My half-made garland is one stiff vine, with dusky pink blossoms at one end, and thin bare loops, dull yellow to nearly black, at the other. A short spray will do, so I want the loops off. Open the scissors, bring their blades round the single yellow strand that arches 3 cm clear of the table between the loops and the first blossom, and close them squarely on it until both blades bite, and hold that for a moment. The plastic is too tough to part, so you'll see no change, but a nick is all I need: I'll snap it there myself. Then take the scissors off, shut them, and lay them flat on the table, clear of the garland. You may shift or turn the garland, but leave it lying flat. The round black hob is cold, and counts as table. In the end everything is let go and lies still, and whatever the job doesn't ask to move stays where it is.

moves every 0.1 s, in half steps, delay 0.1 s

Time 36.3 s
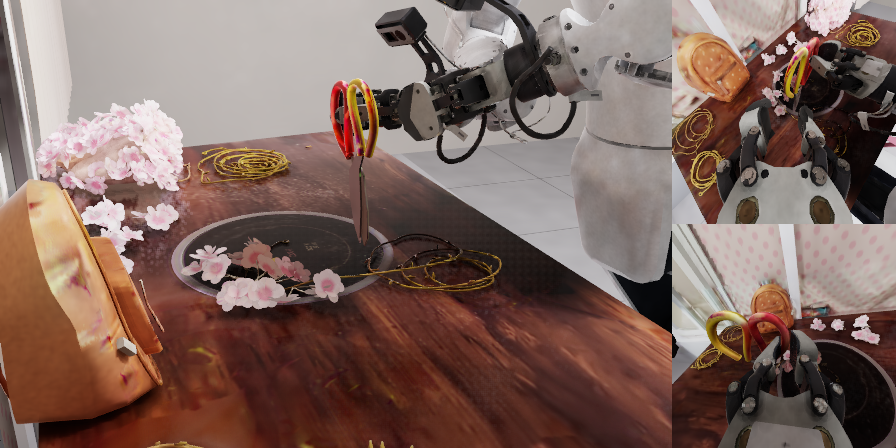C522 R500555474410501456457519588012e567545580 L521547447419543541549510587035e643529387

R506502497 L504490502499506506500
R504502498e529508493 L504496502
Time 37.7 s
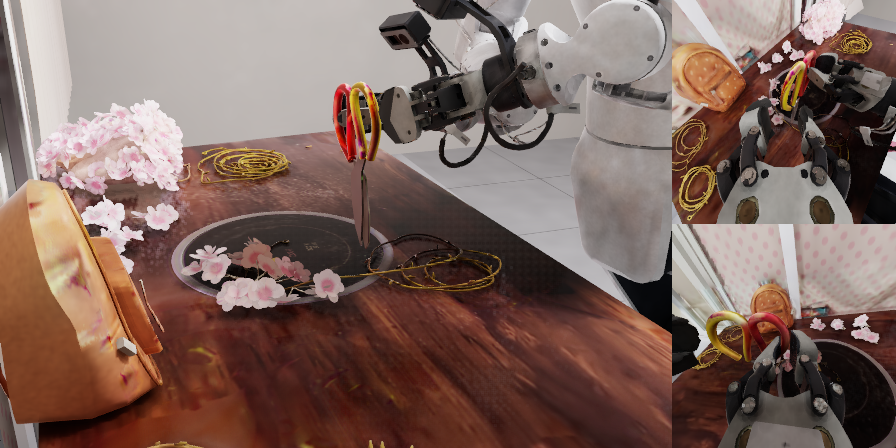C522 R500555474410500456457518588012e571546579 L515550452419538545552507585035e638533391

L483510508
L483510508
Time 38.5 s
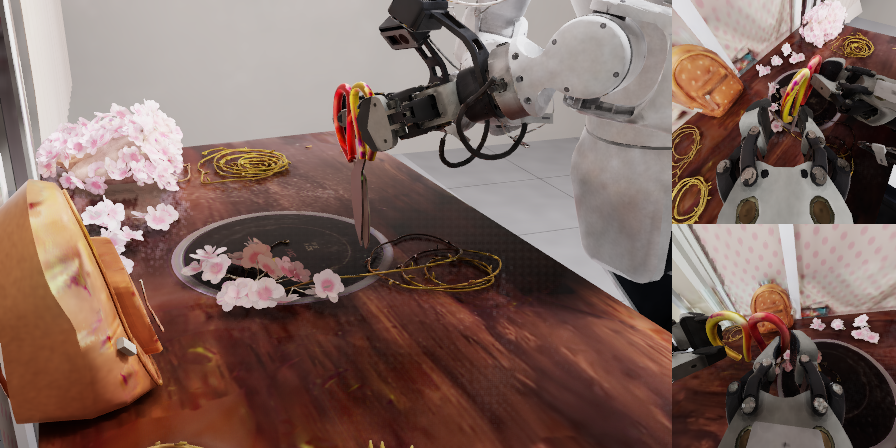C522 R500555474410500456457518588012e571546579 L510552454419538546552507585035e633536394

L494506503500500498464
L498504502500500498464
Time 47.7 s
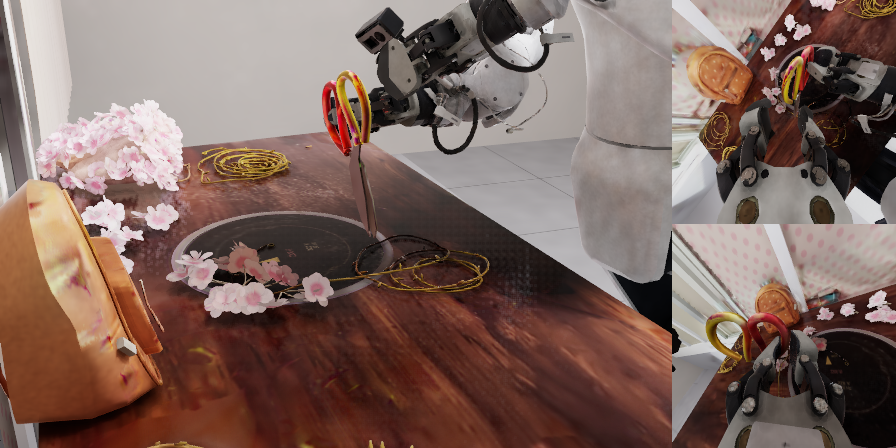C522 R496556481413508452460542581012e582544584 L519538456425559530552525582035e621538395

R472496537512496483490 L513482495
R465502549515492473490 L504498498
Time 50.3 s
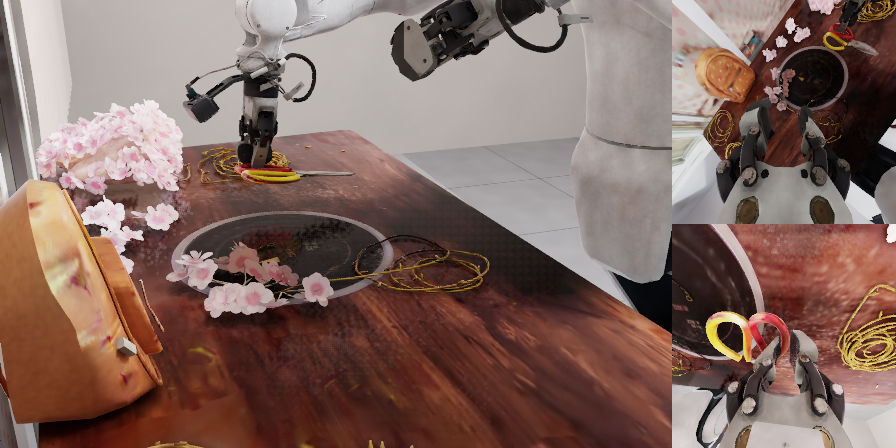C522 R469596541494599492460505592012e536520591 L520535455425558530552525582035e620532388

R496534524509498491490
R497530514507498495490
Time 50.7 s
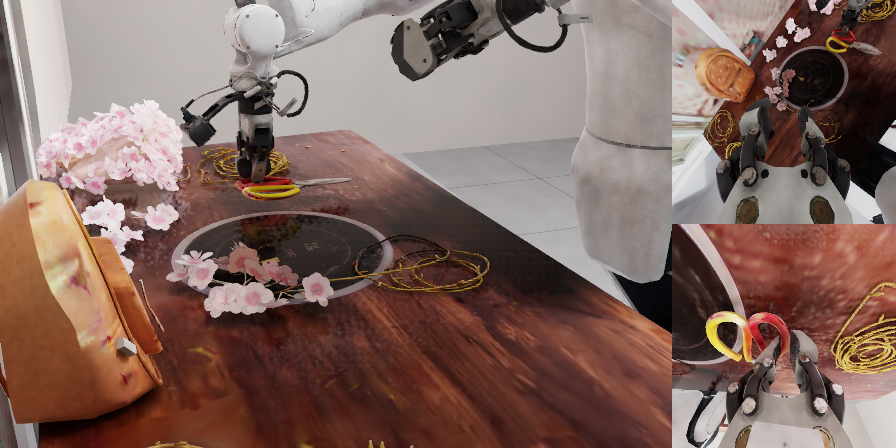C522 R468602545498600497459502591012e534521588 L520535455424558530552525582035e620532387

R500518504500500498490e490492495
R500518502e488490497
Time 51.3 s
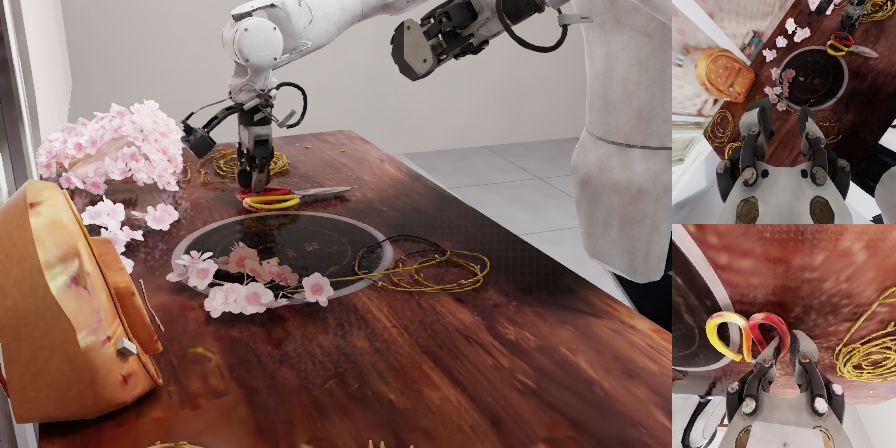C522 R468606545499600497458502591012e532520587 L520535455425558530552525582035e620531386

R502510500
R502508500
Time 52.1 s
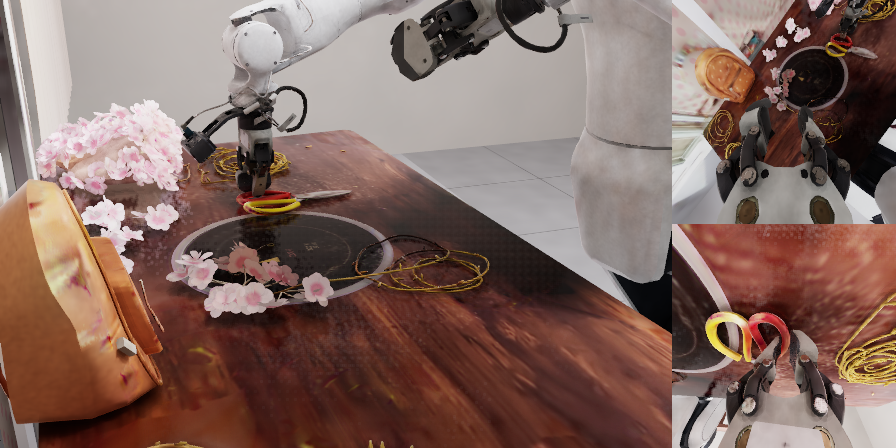C522 R468608545499600497458502591012e532519587 L520535455424558530552525582035e619530386

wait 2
R502502500502500500519
R502502500502500500519
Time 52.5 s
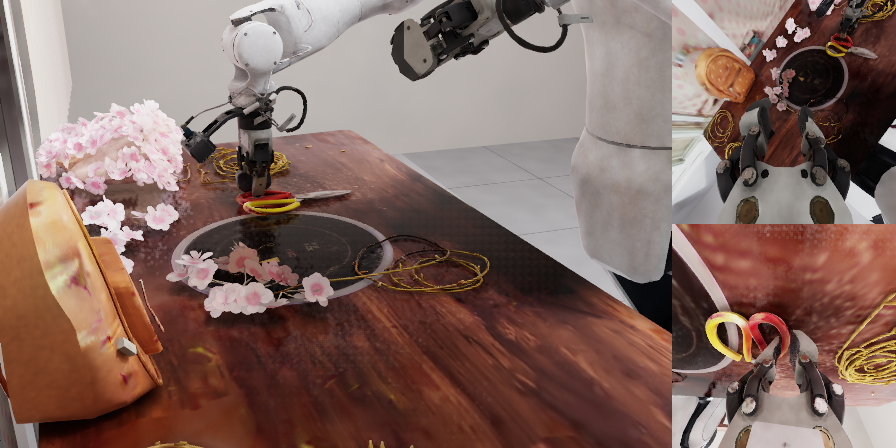C522 R468608545499600498459502591014e532519587 L520535455424558530552525582035e619530386

R500500498500500500515
hold
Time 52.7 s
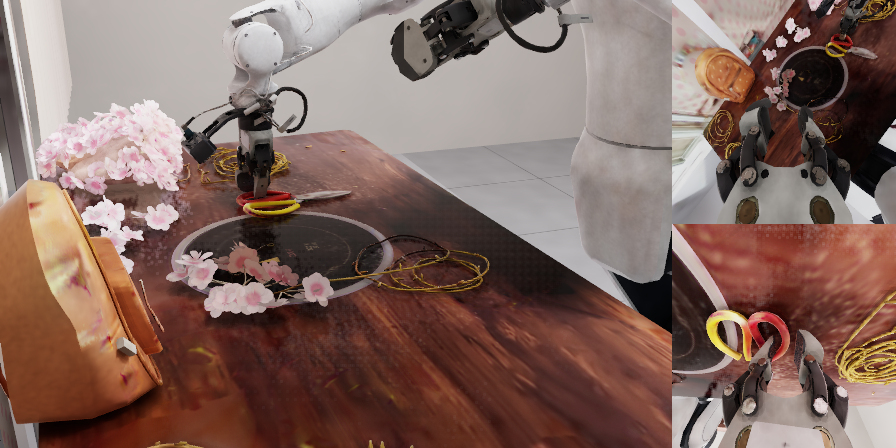C522 R468608545499600498459501591029e532519587 L520535455424558530552525582035e619530386

hold
hold
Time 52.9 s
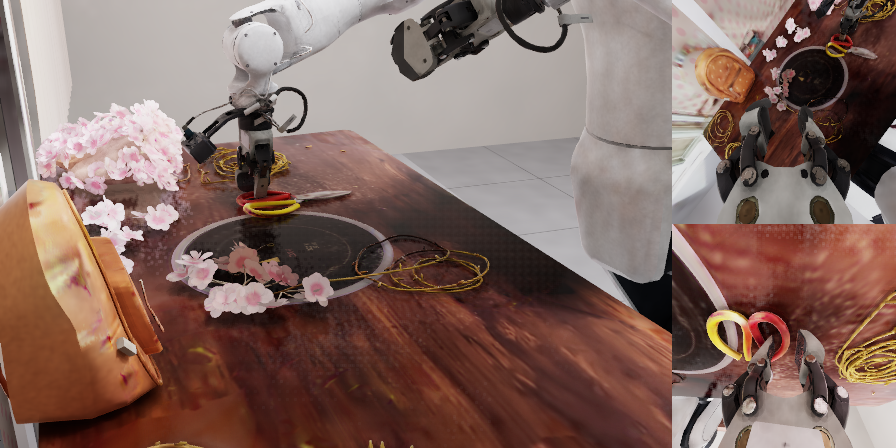C522 R468608545499600498459502591029e532519587 L520535455424558530552525582035e619530386

hold
R500478500
R500456500
R498428504
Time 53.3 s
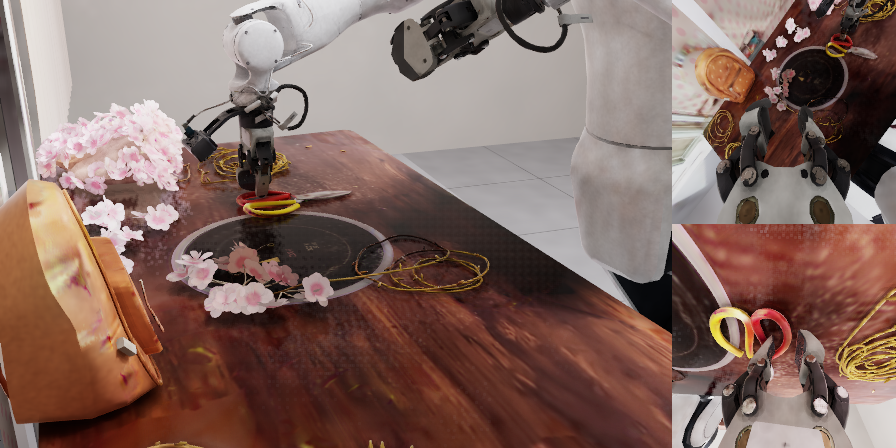C522 R468604545500600498459502591029e532518588 L520535455424558530552525582035e619530386

R498414504
R496422504
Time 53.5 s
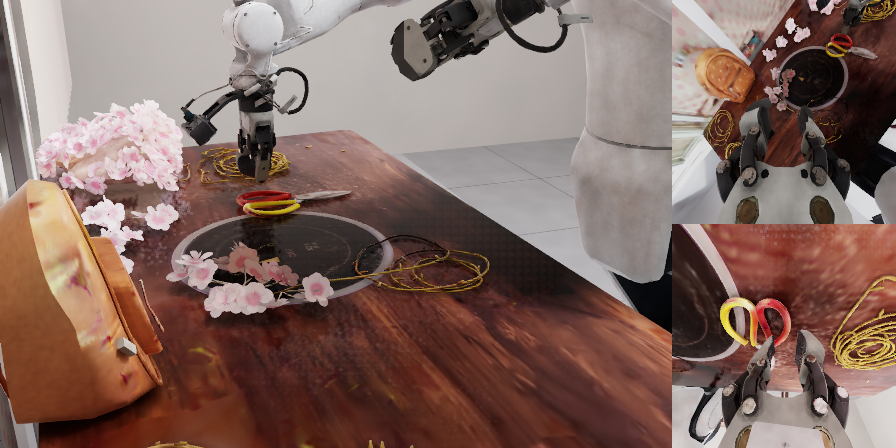C522 R469596546500600498459502591029e532515591 L520535455424558530552525582035e619530386

R496438502
R498466502e493474509
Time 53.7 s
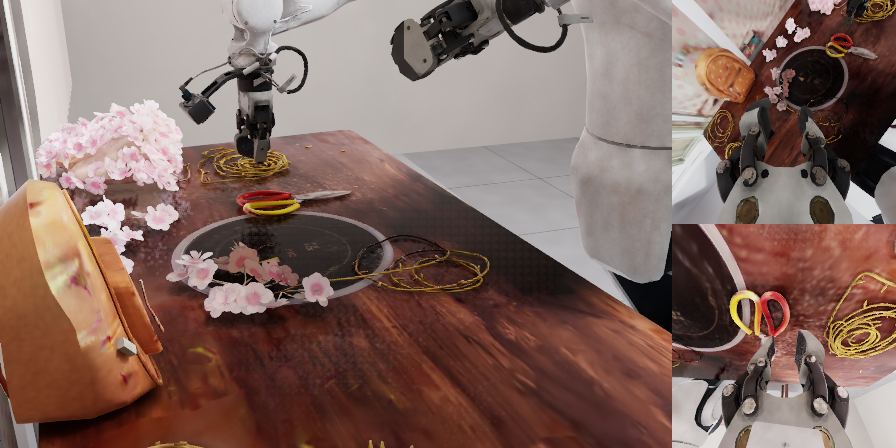C522 R469589546499600498459502591029e532512592 L520535455424558530552525582035e619530386

R496488502e493482505
R498498504
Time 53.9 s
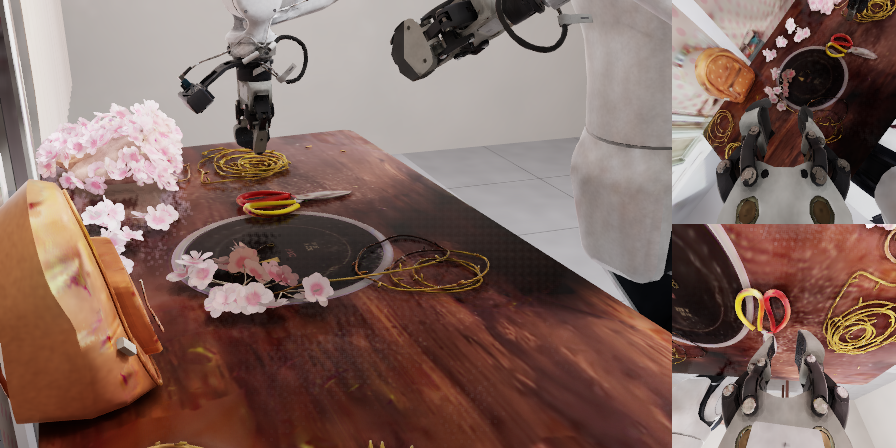C522 R468588545499600498459502591029e531511593 L520535455424558530552525582035e619530386

R500500502
hold
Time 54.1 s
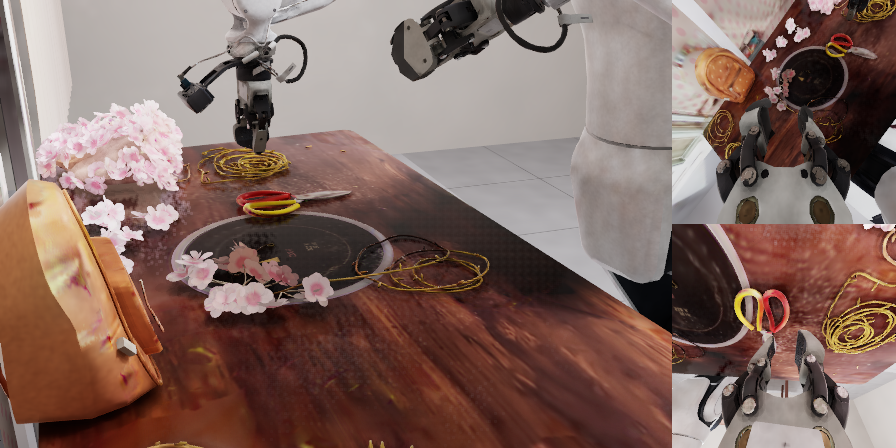C522 R468588545499600498459502591029e531510593 L520535455424558530552525582035e619530386

hold
hold
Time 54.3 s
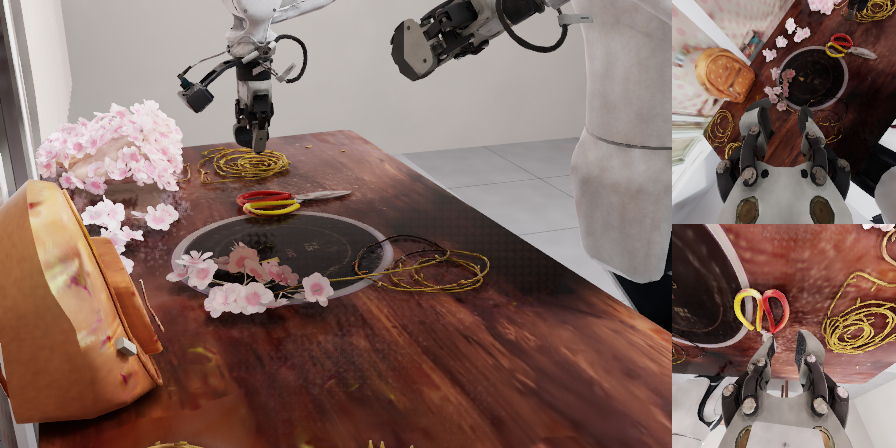C522 R468588546499600498459502591029e531510593 L520535455424558530552525582035e619530386

hold
hold
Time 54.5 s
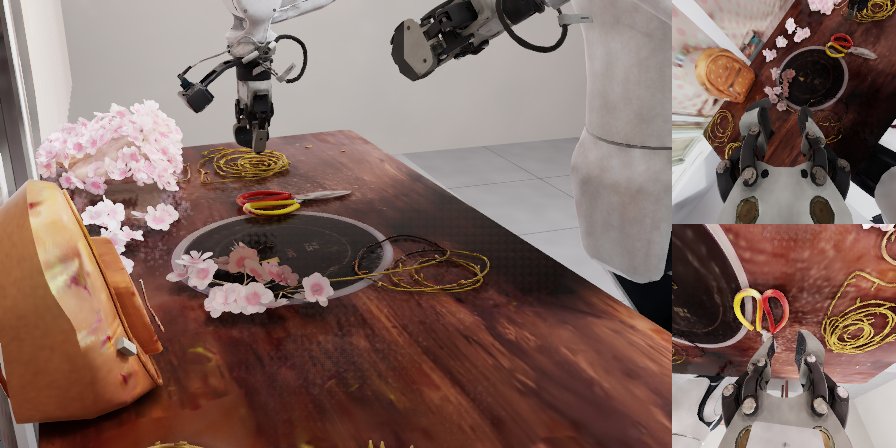C522 R468588546499600498459502591029e531510593 L520535455424558530552525582035e619530386

hold
hold
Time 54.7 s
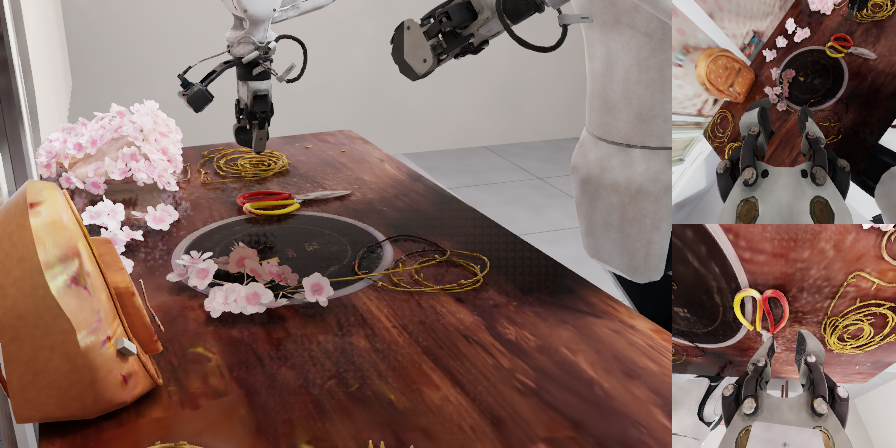C522 R468588546499600498459502591029e531510593 L520535455424558530552525582035e619530386

hold
hold
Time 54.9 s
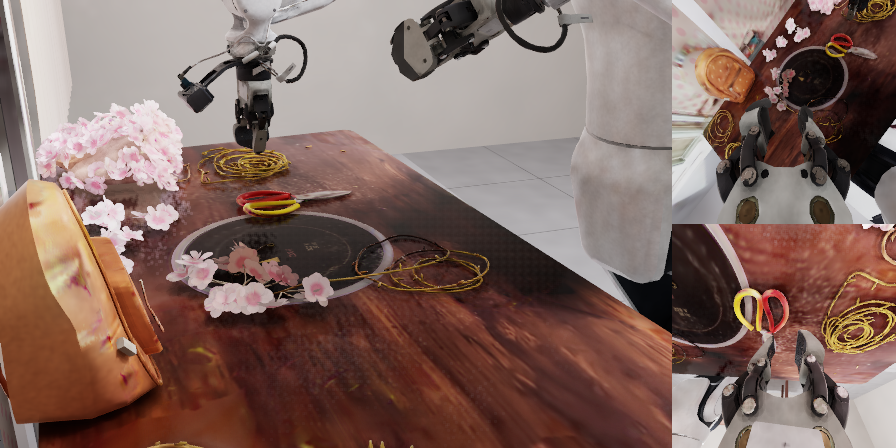C522 R468588546499600498459502591029e531510593 L520535455424558530552525582035e619530386

hold
hold
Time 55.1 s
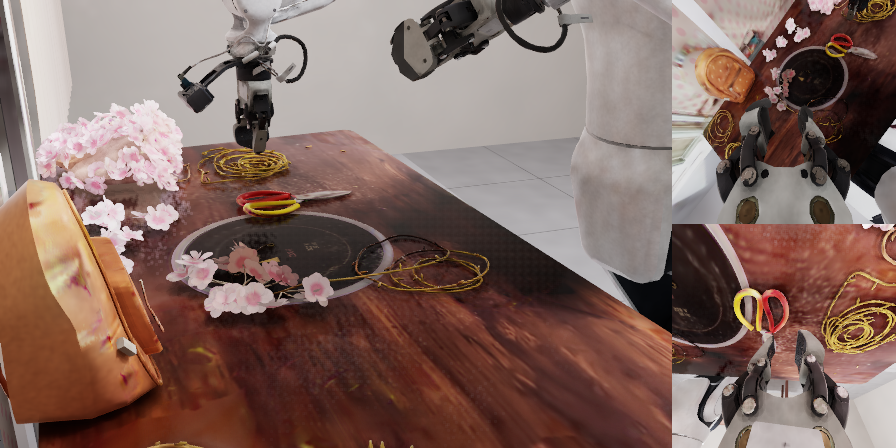C522 R468588546499600498459502591029e531510593 L520535455424558530552525582035e619530386

hold
hold
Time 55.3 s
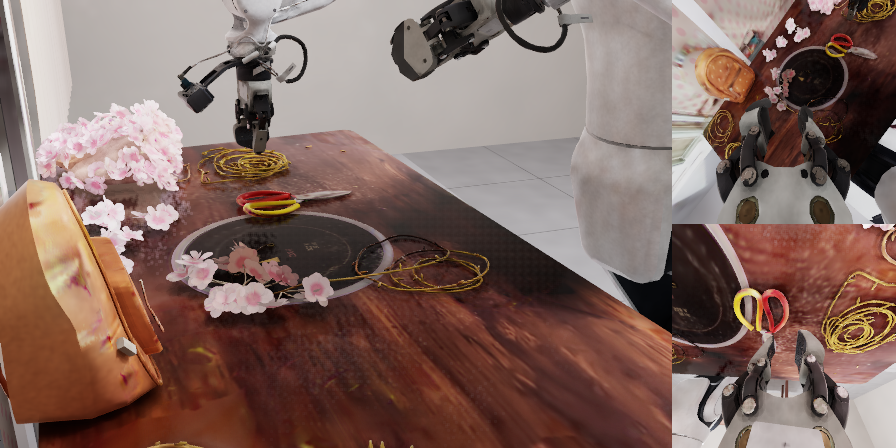C522 R468588546499600498459502591029e531510593 L520535455424558530552525582035e619530386

done
